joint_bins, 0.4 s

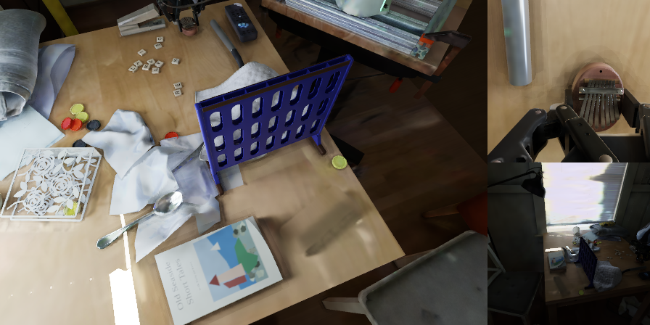R joints -32 28 -12 -127 12 153 64, 384 -383 19, -2 1 -100, 89 -45 -2, 51. Camera 899 184 535, -38 -27 -88, -57 82 0

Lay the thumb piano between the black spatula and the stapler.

128 130 128 129 129 129 127 34
